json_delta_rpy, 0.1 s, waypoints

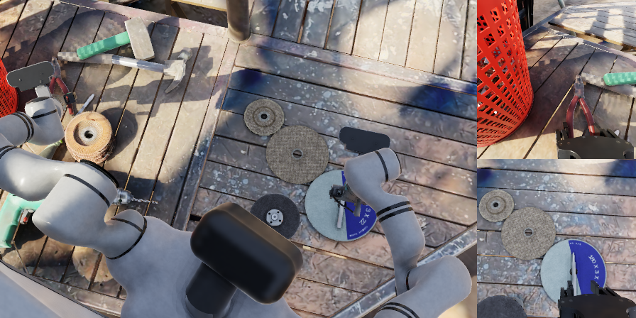R 383 -77 94, 12 5 -99, 41 -91 0, 39. L 205 643 38, 32 47 -82, 82 -57 -1, 50. Camera -74 -106 1360, 29 21 -93, 58 -81 0

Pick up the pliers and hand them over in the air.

{"right": {"position": {"x": 0.4, "y": -0.3, "z": -0.2}, "grip": 0.63}, "left": {"position": {"x": 10.0, "y": -0.2, "z": 32.0}, "rotation": {"roll": 0.1, "pitch": -0.5, "yaw": -0.2}, "grip": 0.14}}
